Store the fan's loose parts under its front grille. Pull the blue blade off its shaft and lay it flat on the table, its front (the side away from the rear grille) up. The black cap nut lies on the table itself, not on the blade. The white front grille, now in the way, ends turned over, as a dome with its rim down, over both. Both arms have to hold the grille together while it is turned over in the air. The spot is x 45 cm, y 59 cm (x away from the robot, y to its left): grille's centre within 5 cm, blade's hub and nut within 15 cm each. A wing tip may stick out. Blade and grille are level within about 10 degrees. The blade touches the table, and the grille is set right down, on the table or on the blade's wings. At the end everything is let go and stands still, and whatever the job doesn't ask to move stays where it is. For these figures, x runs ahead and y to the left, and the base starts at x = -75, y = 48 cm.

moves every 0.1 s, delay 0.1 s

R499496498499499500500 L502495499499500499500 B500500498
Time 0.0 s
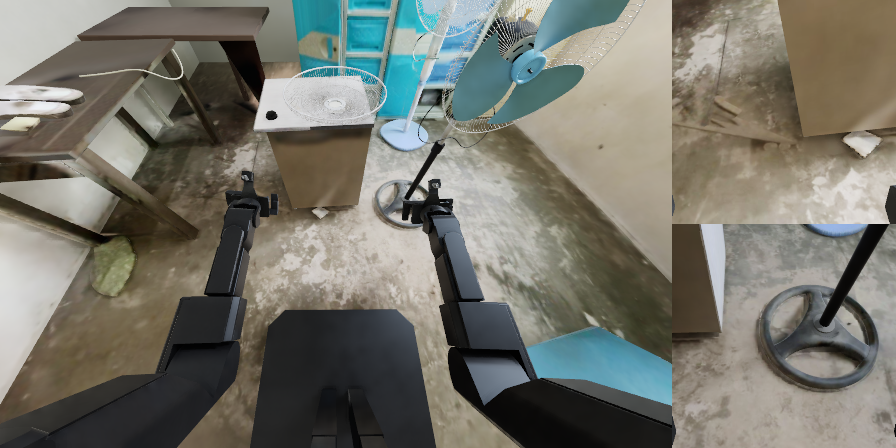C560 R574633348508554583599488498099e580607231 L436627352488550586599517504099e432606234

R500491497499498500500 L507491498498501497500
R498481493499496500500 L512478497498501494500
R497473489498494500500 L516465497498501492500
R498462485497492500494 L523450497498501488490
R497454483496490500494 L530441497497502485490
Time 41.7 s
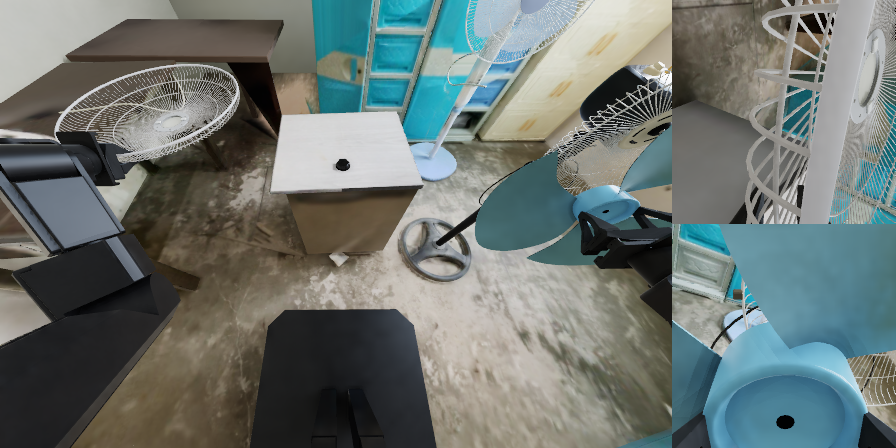C561 R616573298521526594592462490064e616570178 L378580343500561579500421561015e406589252

R426499508498498508490
R428498508499498507490
R429497509499498508490
R430499509498499508490
R432496514498497507490
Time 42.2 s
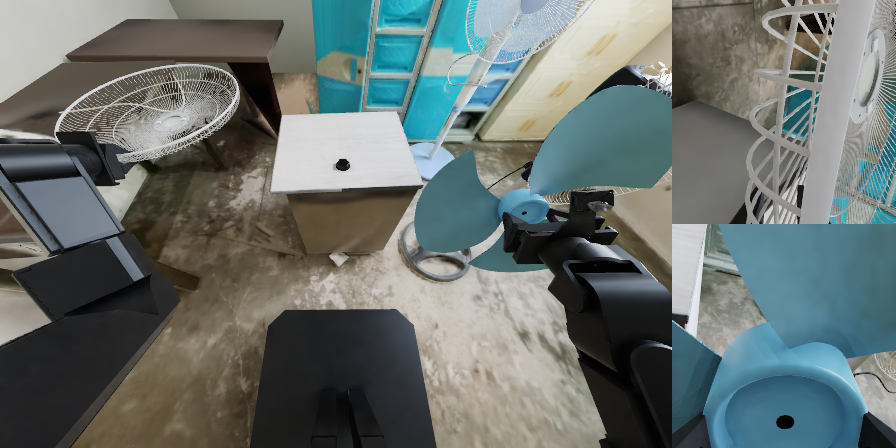C561 R584578301519539590595470493064e603589194 L378580343500561579500421561015e406589252

R433496518497495508490
R440493527496492505490
R442493533494490505490
R447494539493489502490
R447498542491489502490
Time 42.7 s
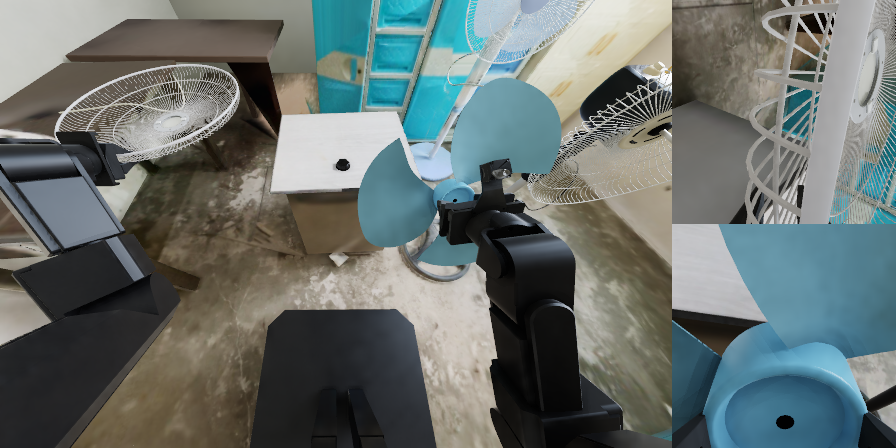C561 R555578314503553585597477511064e586603222 L378580343500561579500421561015e406589252

R447499542491488502490
R446498543491488502490
R454499537491490501490
R458498533492491502490
R471499523495494501490
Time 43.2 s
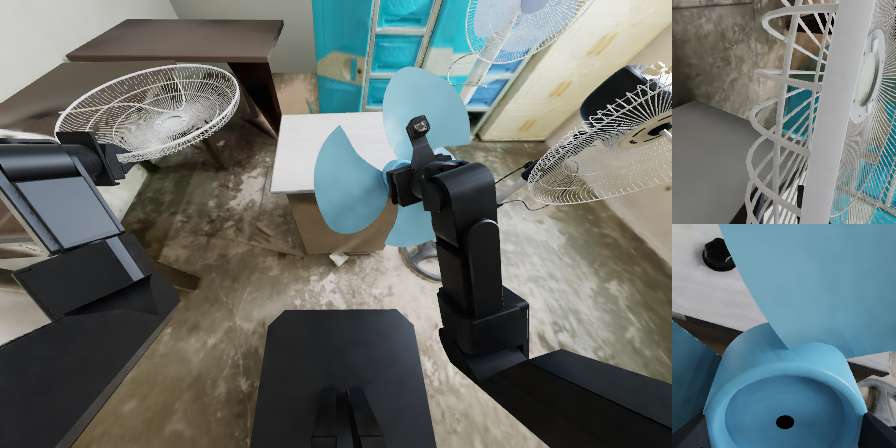C561 R535580329488566574594483530064e576604246 L378580343500561579500421561015e406589252

R479497517497496501490
R488497509499497501490
R492494506
R496495503
R496495503
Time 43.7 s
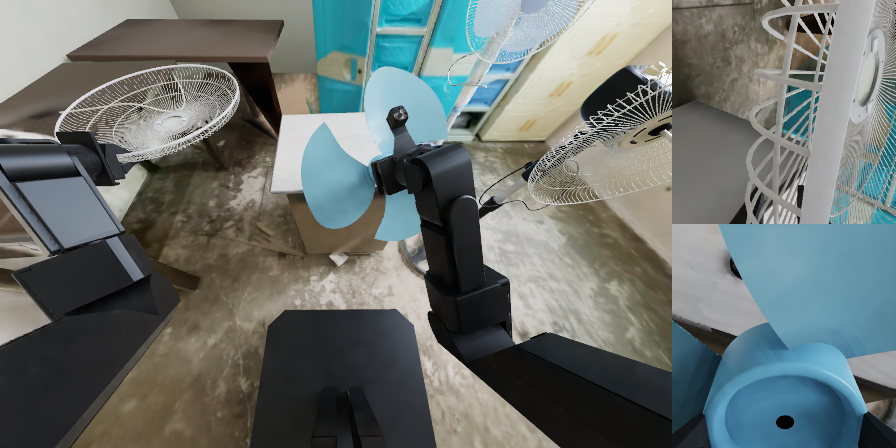C561 R531580332485568572593485533064e573603253 L378580343500561579500421561015e406589252

R496495503
R496495503
R497496502
R499498501
R499498500
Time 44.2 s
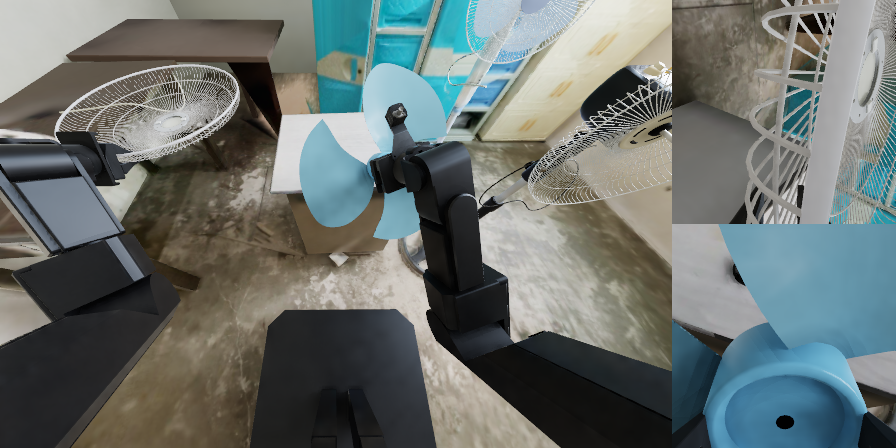C561 R530579333484567572593485534064e571603255 L378580343500561579500421561015e405589252

R500498500
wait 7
B504503503
B508506506
B512508509
B515511510
B516512511
B516512511
B517512512
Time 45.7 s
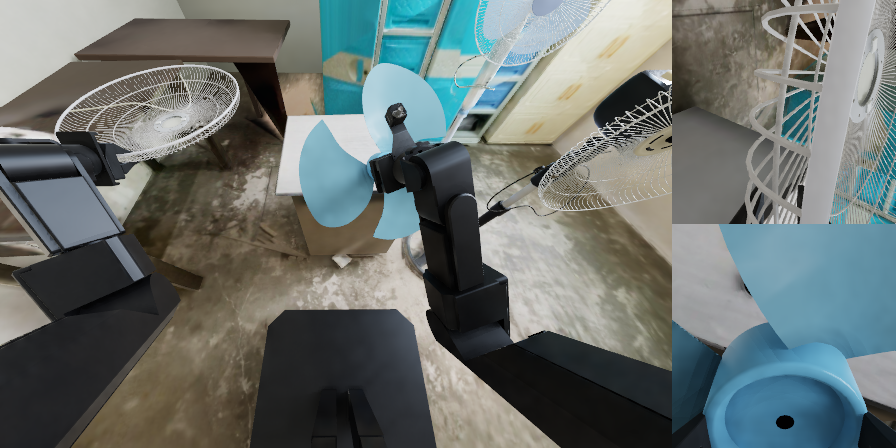C560 R526576334484567572592485535064e569600255 L374576342499561579499421561015e403585251

B517512512
B517512512
B517512511
B516512511
B516512511
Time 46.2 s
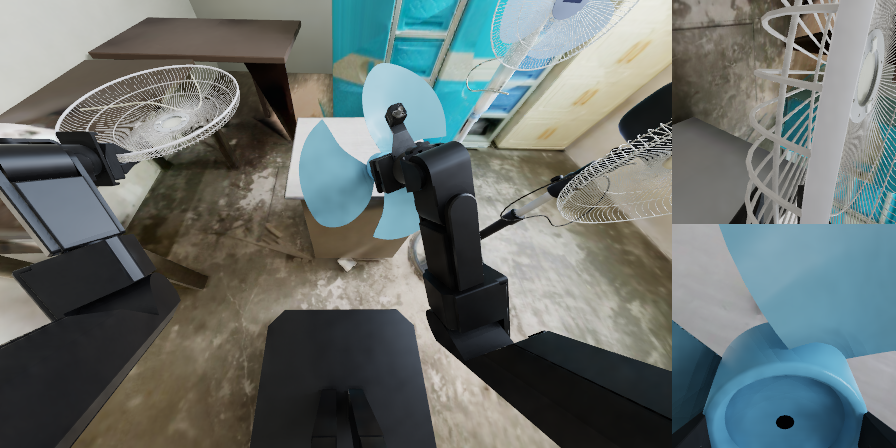C560 R526582333484567572592485535064e569606253 L375582341499561579499421561015e403591250

B516512511
B516512511
B517512512
B517512512
B517512512
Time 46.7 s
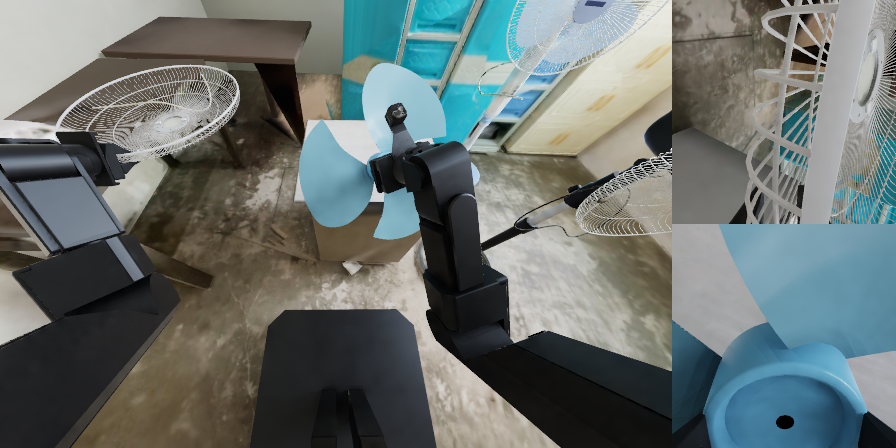C561 R530579338483567572592485536064e574603259 L378580344498561579498421561015e408589254

B517512511
B516512511
B516512511
B516512511
B516512512
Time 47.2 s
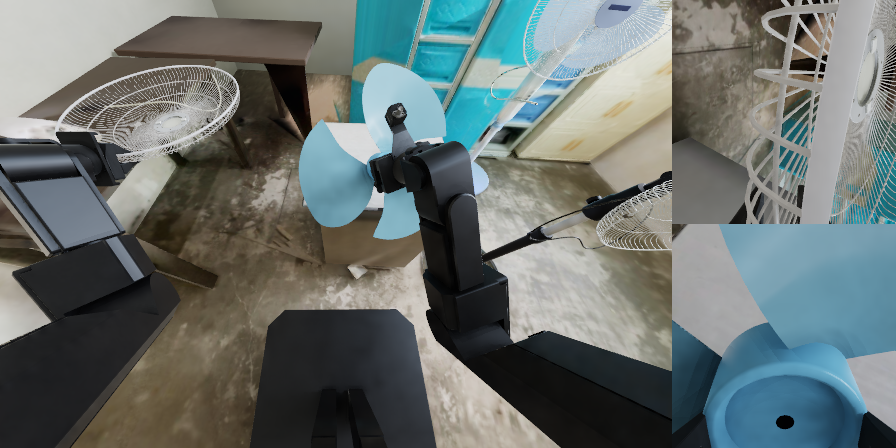C560 R527579333484567572593485534064e570603254 L376580343500561579500421561015e404588252

B517512511
B517512511
B517512512
B517512512
B516512512
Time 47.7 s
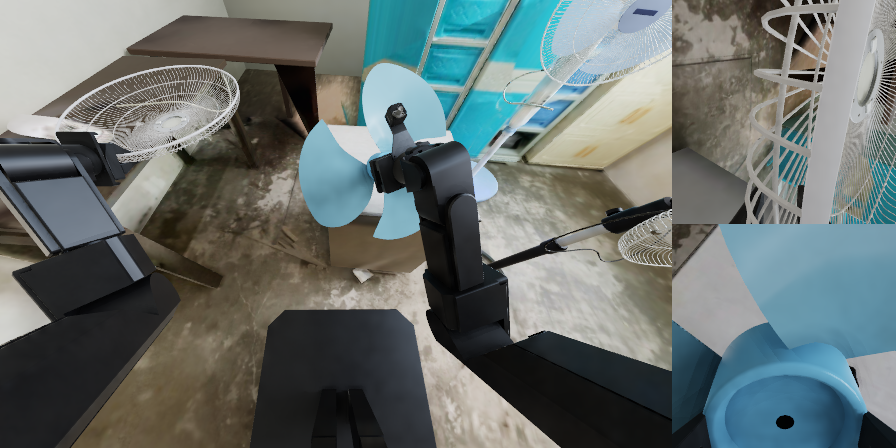C560 R527579334483567572592485535064e571603255 L376580342499561579499421561015e405589252

B516511511
B516511511
B517511511
B513509508
B509506505
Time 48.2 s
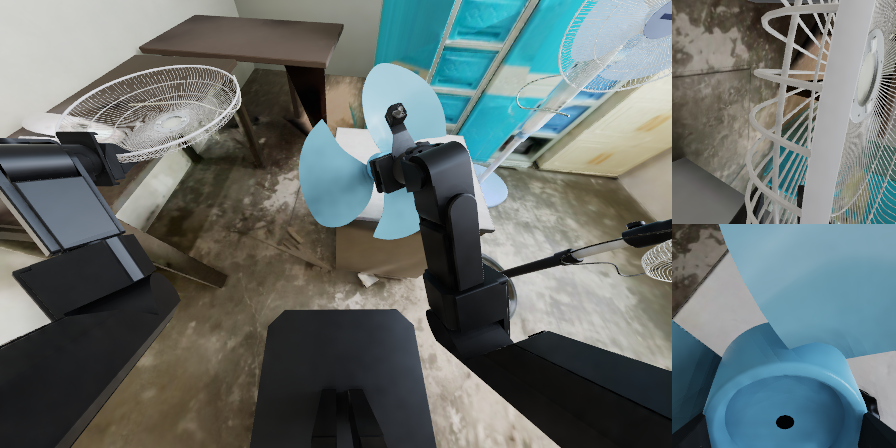C560 R527581333484567572593485534064e570605252 L376581342500561579500421561015e404590251

B505504502
hold
hold
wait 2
R502499503498500499490
R504499506496499498490
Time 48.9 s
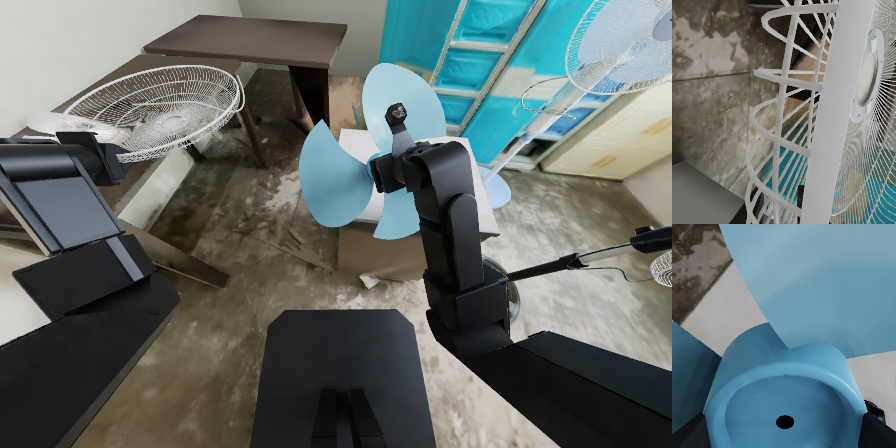C560 R529580333484568571592485535064e578598258 L378581342500561579499421561015e406589251

R511498513493498497490e596431562
R523500518490496490490e601414566
R536500527490496484490
R524502527485497492490
R522507526483496493490e523447527
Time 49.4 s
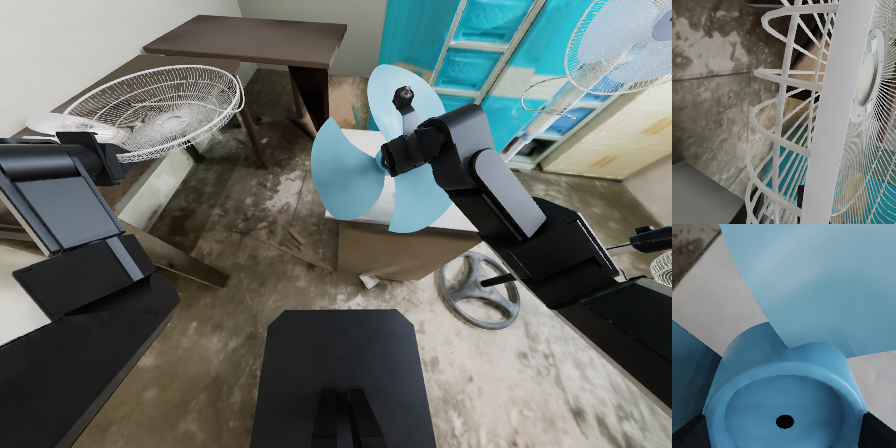C560 R534581341481583553588490547064e604573278 L378581342500561579500421561015e406589251

R534504532486498491490
R537509533486500491490
R530516528483499492490e507460518
R531517529483498492490e503458520
R537516531484499491490
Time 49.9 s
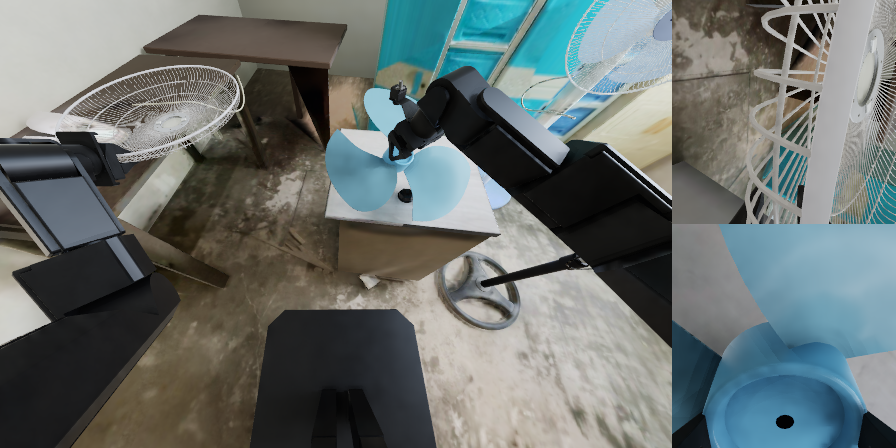C560 R547586355490596524580494560064e608552290 L378581342500561579499421561015e406589251

R535519529484501492490
R529522526484501493490e486471520
R521524522488500494490
R517524519491500495490
R513528512493501497490
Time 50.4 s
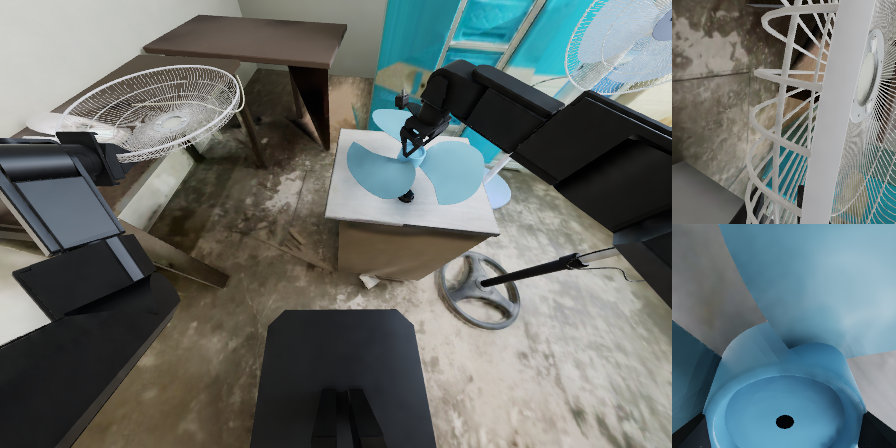C560 R558597365499600504578499563064e604541298 L378581342500561579499421561015e406589251

R511529509495502498490e486489512
R507525505496501498490e488487510
R510520505497500495490
R504516504
R501515501
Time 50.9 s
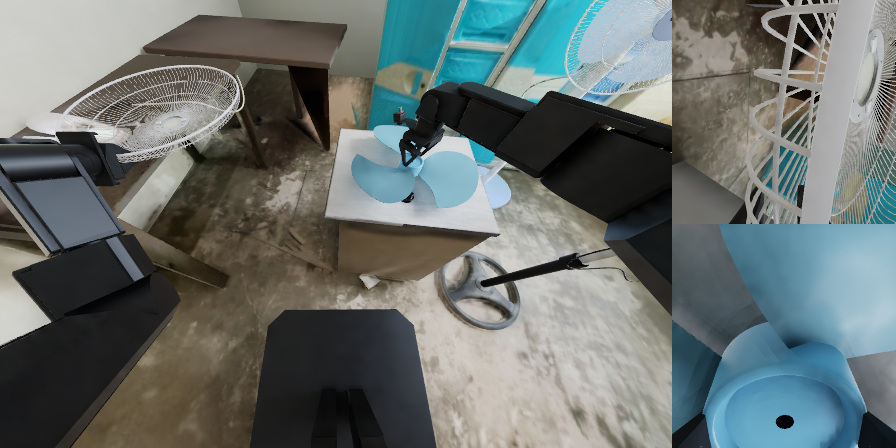C560 R561606368499600500578500562064e599539301 L378581342500561579499421561015e406589251

R501516498
R501516497e494495504
R500515496e494493505
R503507498499499497490
R501497503
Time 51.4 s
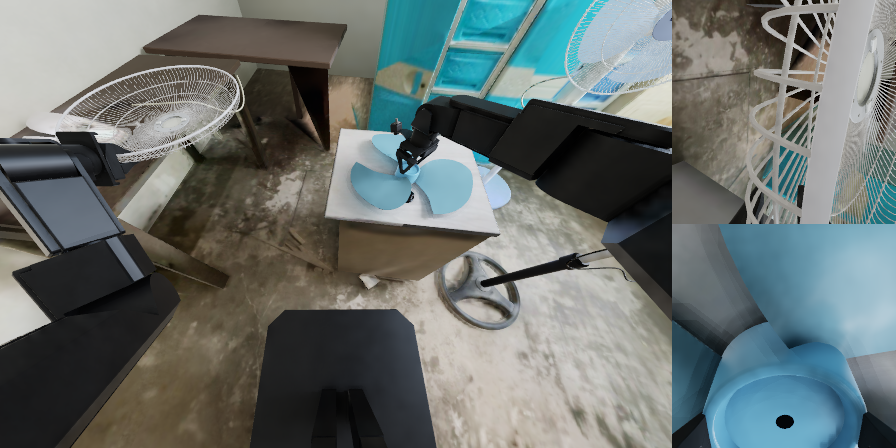C560 R561613367500600499578501563064e597539302 L378581342500561579499421561015e406589251

R500498501
hold
hold
R500499500500500500514
R499499500500500500513
R500499500500500499512
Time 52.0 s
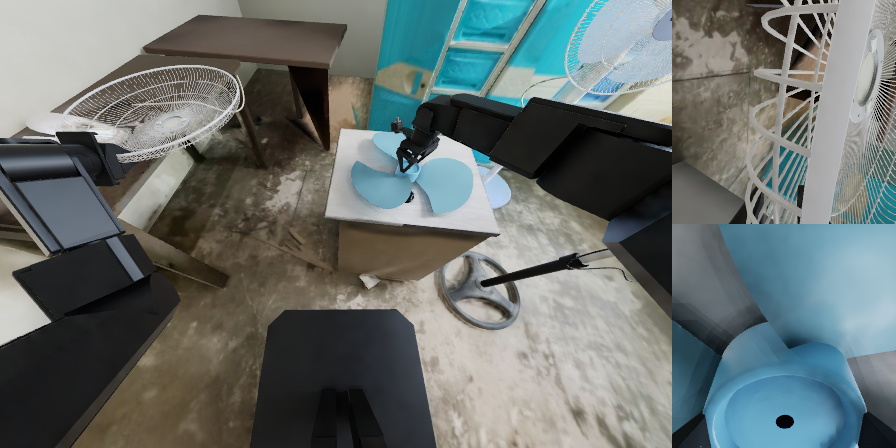C560 R561612368500600499578500563074e597539303 L378581342500561579499421561015e406589251

hold
hold
hold
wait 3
R500494500
R500489500
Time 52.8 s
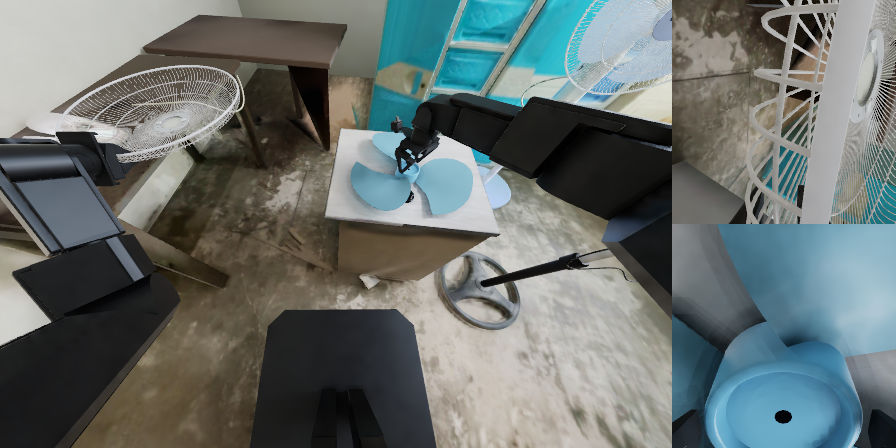C560 R561612368501600499578500562075e597538303 L378581342500561579499421561015e406589251

R500476500500500501500 L503499499500502500490
R499465499 L506499499500504500490
R497459494500503507500e519474494 L515500497500509500490
R501458488498507511500e526473489 L522502494499513500490
R507465477496509512494 L529503490499518501490
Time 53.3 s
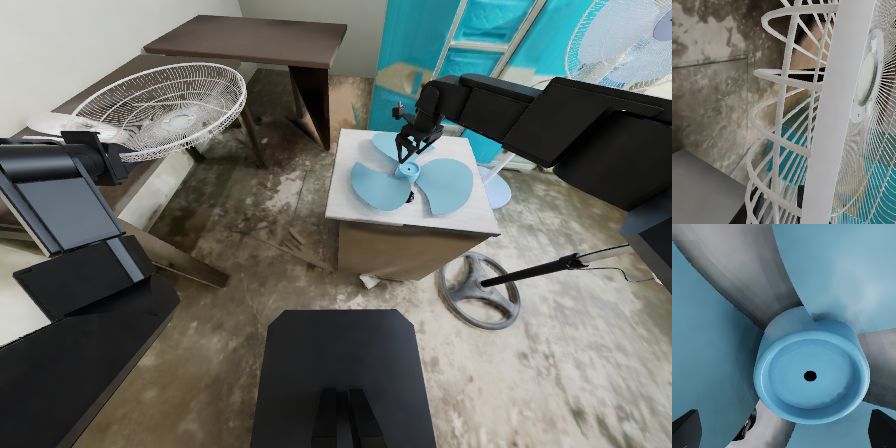C560 R558596365490599496582510556074e604532299 L386581342514560579506420559015e404589248

R500472467494512518494 L530501488499521503490
R497476461493513521491 L533499487500523503490e477489476
R495479458492513522495e539495468 L532500487500524502490e474485478
R495478458493513523493e537494466 L531502485498524504490
R500477459493513520500 L532504487498522502490
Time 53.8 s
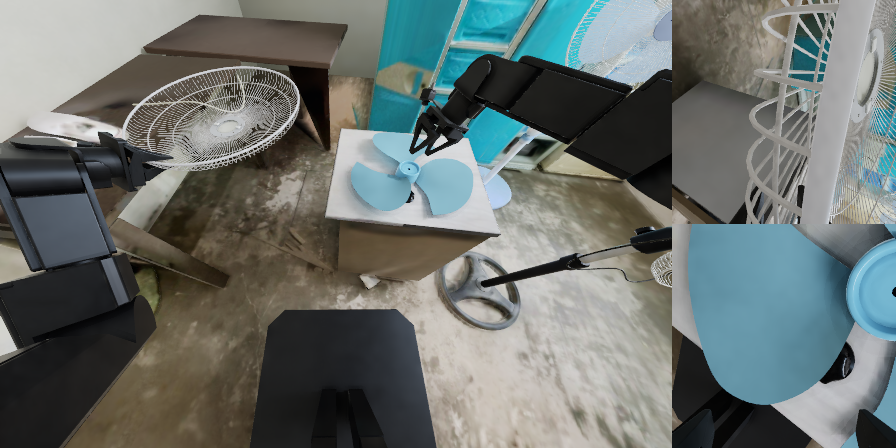C560 R556583348451587491582549528061e621530286 L406581338546559566532419550015e398586242

R498474459493513521493 L537504488499524502490
R496478458493513521495 L537504487499525501490e479480493
R496479461494512520494 L534505487498524501490e475476495
R498480464494510517500 L527507486497523505490
R499486474496507512500e514518470 L530507490497522502490
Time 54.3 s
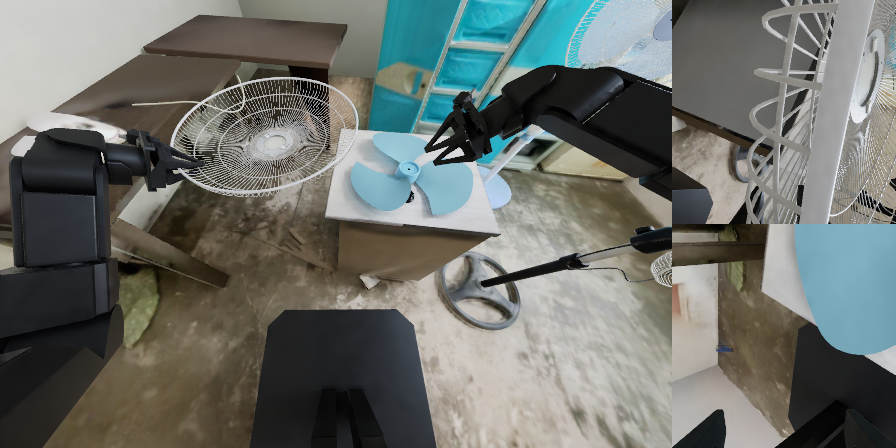C560 R554573333424565497565576504052e633532272 L425582333567560543552420531015e392580242

R500491482498504507500e508521478 L538503491498524499490
R499495490499502505500 L535501494499522499490e489479517
R499497494 L533503494498522498490e488477519
R500497497 L521505493497519503490
R500498496e498516496 L516505497497513501490
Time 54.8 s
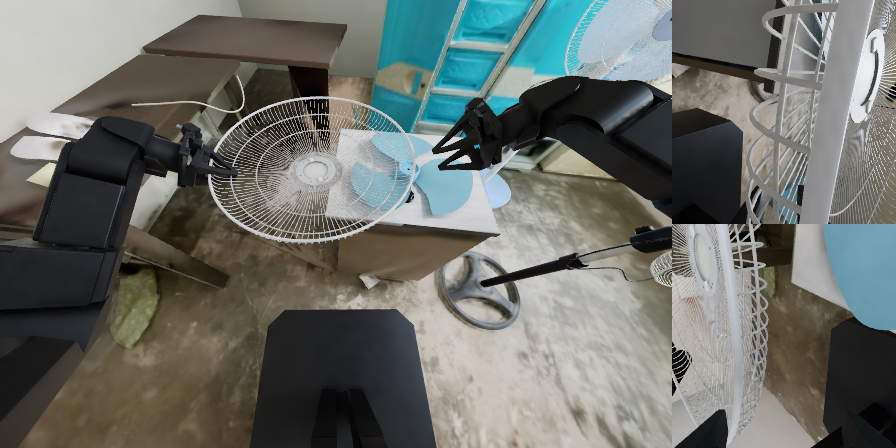C560 R555571329421561499561579500052e636538265 L446582328579560508560420504015e389573250

R500498496e497520495 L512503500498508499490
R496498497 L506503499497505500490
R498499497 L499502500e491485503
R502499499 L495501502e492487500
R502498500 L490502502498498501490
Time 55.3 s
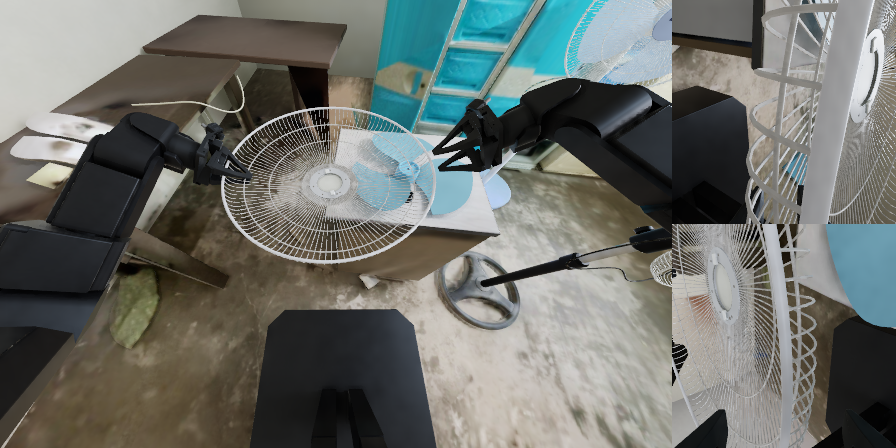C560 R554571328420560499560580500052e635542264 L450583327580560500560420499015e388570254

R502498500 L493502503498497500490
L495501502
L495501502
L496501501
L497500501
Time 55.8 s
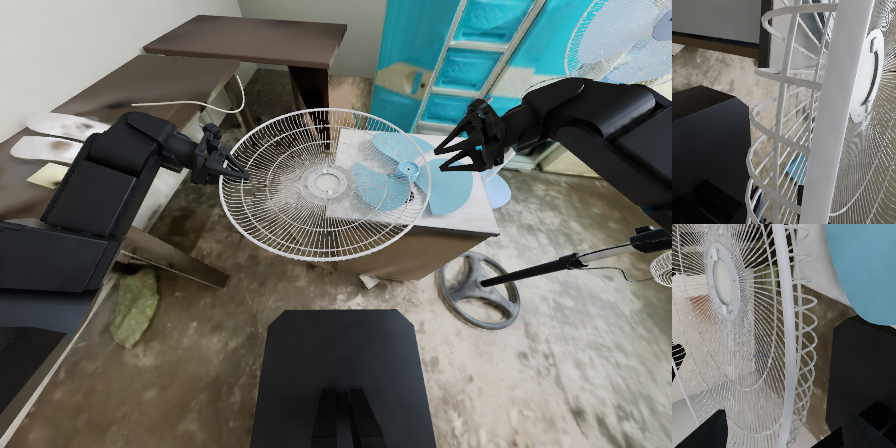C560 R554570328420560499560580500052e635542263 L449584328580560500560420502015e387569254

L497499500
L498499499
hold
hold
hold
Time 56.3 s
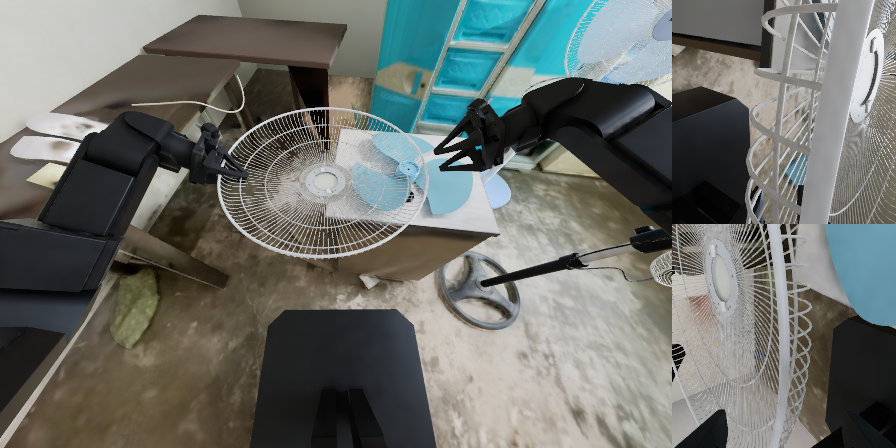C560 R554571328420560499560580500052e635542263 L448583328580560501560420502015e387568254

hold
hold
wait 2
R497501504499499500500
R495504508498498500500
R488509514498498500500
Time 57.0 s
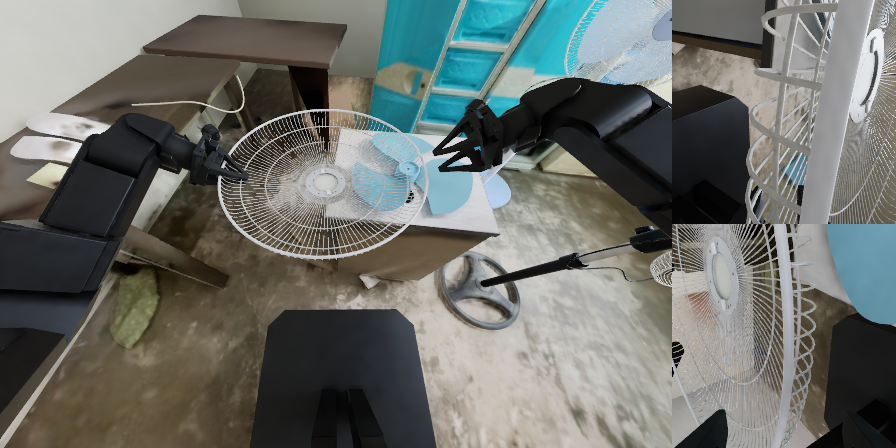C560 R552572328420559496559580500052e633544265 L448584328580560501560420503015e387569253

R486515518497498500500e481519520
R480516513e480523517
R476516508
R481519501
R482518500
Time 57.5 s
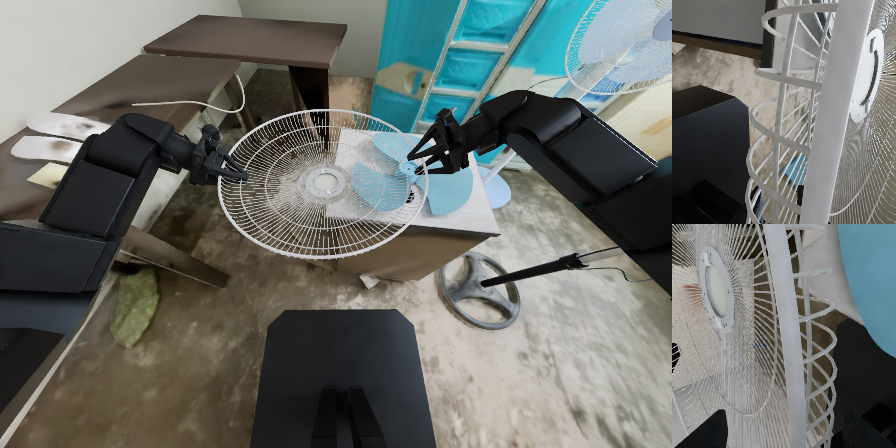C560 R541580333420559494559581501052e626553272 L448584328580560501560420503015e387569253

R485515498
R488511498
R495506500e494509501
R498504500e495508500
R498501500499501501460
